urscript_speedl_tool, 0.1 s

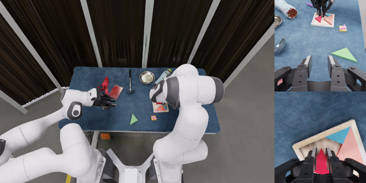R 219 1102 590, -1 100 0, -33 -1 -94, 15. L -156 981 519, 80 57 16, 20 0 -98, 28. Camera 1127, 1 85 53, 100 -1 0

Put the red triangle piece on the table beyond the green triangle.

speedl(in_tool([-0.045, 0.037, -0.087, 0.01, -0.01, 0.16]), a=5) # right
rq_move(255) # right
speedl(in_tool([0.000, 0.000, 0.000, 0.00, 0.00, 0.00]), a=5) # left
rq_move(171) # left
